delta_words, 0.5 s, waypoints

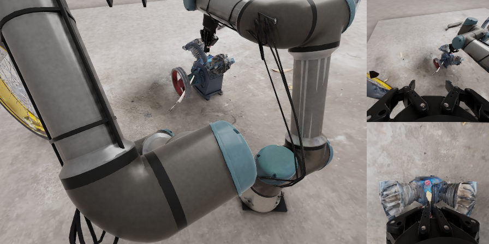R 103 491 965, -10 99 -7, 47 -1 -88, 5. L -155 169 602, -1 86 51, 100 3 -3, 88. Camera 754, -2 73 68, 100 3 0

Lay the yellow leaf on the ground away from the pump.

R right 121 up 17 away 45 tipnear 1 tipleft 2 close 5
